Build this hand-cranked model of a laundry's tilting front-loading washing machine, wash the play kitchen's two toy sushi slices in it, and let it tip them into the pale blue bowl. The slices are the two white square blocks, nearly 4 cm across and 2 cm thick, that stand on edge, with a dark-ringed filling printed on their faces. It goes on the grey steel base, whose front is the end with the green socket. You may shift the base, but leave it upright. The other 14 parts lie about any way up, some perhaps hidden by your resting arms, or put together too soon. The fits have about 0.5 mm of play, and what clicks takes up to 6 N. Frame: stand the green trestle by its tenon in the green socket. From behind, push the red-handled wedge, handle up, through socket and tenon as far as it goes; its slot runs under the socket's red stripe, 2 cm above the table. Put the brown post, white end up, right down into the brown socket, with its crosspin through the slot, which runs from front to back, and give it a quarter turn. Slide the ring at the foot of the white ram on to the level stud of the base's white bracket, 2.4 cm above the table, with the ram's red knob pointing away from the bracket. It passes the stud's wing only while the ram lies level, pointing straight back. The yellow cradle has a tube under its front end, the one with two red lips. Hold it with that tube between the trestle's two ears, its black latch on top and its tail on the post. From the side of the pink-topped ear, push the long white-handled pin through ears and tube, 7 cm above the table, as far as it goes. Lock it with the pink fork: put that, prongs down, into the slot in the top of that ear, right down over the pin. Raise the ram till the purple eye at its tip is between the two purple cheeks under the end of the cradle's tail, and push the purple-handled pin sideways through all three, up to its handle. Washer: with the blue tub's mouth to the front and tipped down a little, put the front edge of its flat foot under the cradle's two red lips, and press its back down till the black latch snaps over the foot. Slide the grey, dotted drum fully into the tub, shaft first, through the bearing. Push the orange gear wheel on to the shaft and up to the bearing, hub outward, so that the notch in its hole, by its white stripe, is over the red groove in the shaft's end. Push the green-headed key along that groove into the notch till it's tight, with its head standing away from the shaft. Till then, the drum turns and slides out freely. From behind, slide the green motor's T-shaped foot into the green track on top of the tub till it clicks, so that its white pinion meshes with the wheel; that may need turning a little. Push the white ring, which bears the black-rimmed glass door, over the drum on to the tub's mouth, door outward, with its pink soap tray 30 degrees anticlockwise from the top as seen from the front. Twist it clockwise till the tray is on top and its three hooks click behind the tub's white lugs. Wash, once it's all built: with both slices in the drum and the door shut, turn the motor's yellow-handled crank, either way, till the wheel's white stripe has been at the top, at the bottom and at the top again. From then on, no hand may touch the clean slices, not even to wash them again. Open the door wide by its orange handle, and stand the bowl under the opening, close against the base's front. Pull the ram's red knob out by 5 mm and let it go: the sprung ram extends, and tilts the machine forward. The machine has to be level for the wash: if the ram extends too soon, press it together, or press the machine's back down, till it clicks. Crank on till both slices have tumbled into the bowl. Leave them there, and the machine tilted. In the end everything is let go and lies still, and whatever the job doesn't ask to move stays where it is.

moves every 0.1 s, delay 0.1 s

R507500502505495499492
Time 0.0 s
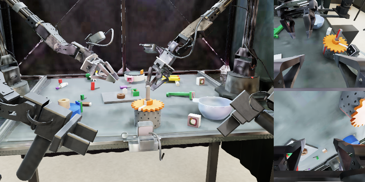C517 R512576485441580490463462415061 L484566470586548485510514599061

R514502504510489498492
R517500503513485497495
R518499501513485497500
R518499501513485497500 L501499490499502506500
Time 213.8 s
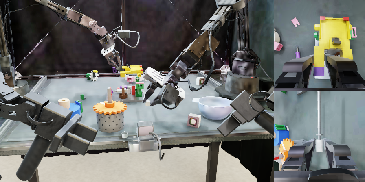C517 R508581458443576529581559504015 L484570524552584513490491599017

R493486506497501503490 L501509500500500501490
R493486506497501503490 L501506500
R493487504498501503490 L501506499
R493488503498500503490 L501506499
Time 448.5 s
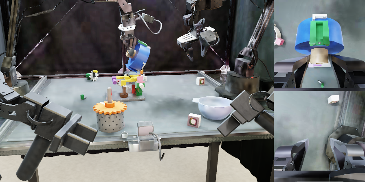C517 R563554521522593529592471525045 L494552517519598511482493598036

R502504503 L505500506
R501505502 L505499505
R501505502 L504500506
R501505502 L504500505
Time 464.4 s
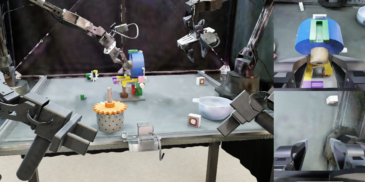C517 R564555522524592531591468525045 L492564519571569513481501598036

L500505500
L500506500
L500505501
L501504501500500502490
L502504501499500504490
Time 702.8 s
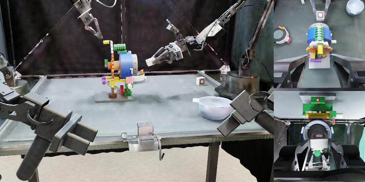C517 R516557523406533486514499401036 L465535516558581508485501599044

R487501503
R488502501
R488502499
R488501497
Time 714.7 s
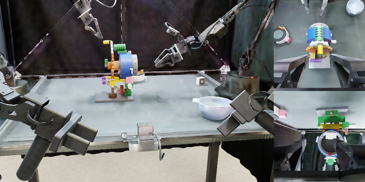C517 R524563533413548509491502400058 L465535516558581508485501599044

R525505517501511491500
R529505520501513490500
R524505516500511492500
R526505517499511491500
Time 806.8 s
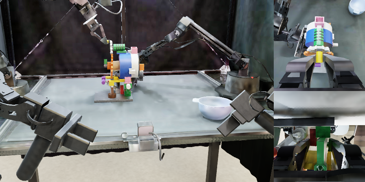C517 R487585518494524403600498493040 L470540516557581509484501599010

R501498496
R501499496
R501499498
R501499498
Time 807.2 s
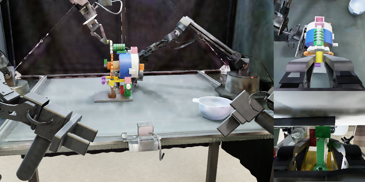C517 R487585518495524403600497494040 L470540516557581509484501599010

R501498498
R501498498
R501498498
R501498498
R500498498
R500498498
R501498498
R501498498500500499460
R501498498500499499460
R502499498500499499467
R503499498500499499467
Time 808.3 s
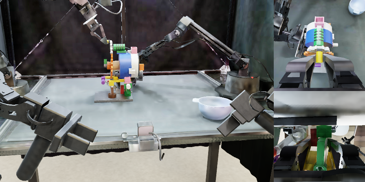C517 R487585517494524403600498493034 L470540516557581509484501599010

R503499498500499499467
R503499498
R502499498
R502499498
R502499498
R502499498
R503499498
R502498498
R502499498
R502498498
R502498498
R502498498
R502499498
R502499499
R501499498
R501499499
R501498499
R501498499499500499490
R502499500500501498490
R502501500500502496490
R501502500500502496490
R500503502500503495490
R500504502500504494490
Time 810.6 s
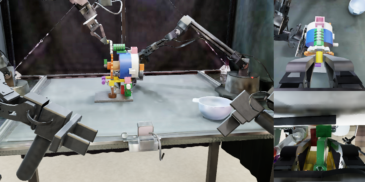C517 R487585517493525403600496492034 L470540516557581509484501599010

R500504502500504494490
R500505502499503495490
R500505502499502496490
R500506502499502497490
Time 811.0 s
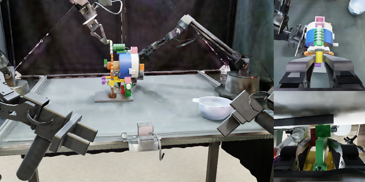C517 R487585517492526404599493490034 L470540516557581509484501599010

R500506502499502497490
R500505502499502497490
R500505502499502497490
R500505502499502497490
R500505502499502497490
R500505502499502497490
R500505502499502497490
R500505502
R500505501
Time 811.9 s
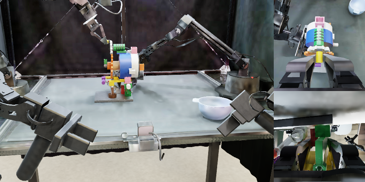C517 R487585518491525404599492489034 L470540516557581509484501599010

R500505500
R500505501
R500504502
R500505501
R500505501
R500505501
R500505501
R500505501
R500506500501500498490
R500507500501500496490
R500506500501500496490
R499506500501500496490
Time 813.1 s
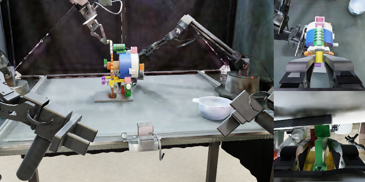C517 R487585518491525404599490488034 L470540516557581509484501599010

R500505500501499496490
R499506500501498496490
R500505500501499496490
R500505500501499497490
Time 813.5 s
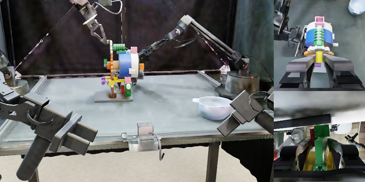C517 R487585518492525403599488489034 L470540516557581509484501599010

R500505499
R500505499
R500505500
R500504499
R500504499
R500505499
R500505500
R500505500
R500505500
R500504499
R500505500
R500505499
R500505499
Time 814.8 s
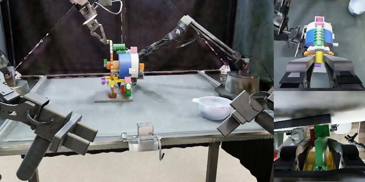C517 R487585518493525403599487490034 L470540516557581509484501599010

R499501500500500499514
R498496501500500501507
R499497500499501506500
R499498501498503513500
R499496505498504513500
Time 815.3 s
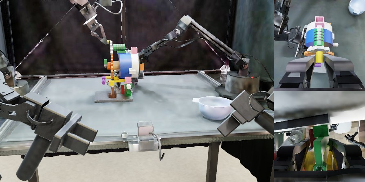C517 R487585517493524403599487489041 L470541516557581509484501599010

R499495509499505510500
R498494514499506507500
R498493517499506506500
R499491527498507506500
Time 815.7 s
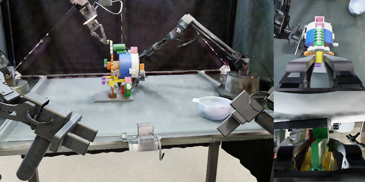C517 R488585518487521403599492485041 L470541516557581509484501599010

R499488536497507507500
R501485543497507507500
R501485547499506507500
R501487544499505506500
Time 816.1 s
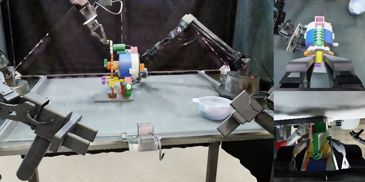C517 R489583528480517403597492479041 L470541516557582509484501599010

R505488533499511503500
R509488523498516501500
R511485514498520500500
R510484509499521501500
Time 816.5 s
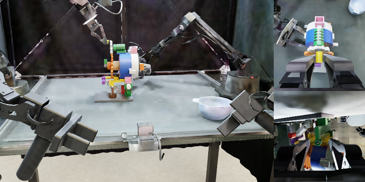C517 R491580538468515406593488466041 L470541516557582509484501599010

R510485507500522501500
R512487507501522501500
R512487507503522501500
R513487508505522501500
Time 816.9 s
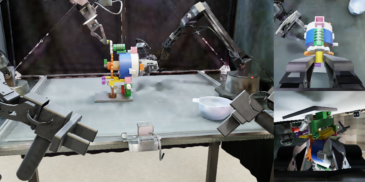C517 R496576539447515417582483445041 L470541516557582509484501599010

R513487507507522501500
R514487506508522500500
R516488506509521500500
R517489505510521500500
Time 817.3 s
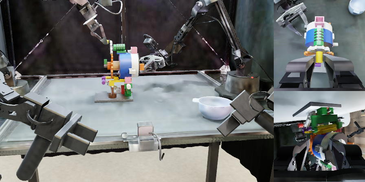C517 R501572539429522433565484425041 L470541516557582509484501599010

R518489504512520500500
R519488503513520499500
R520487501514519499500
R521488498515517499500
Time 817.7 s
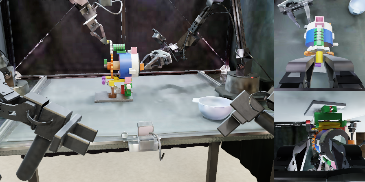C517 R508566540414531459541494409041 L470541516557582509484501599010

R521489495515516499500
R521490495516516499500
R520491496516515498500
R518491496516515497500
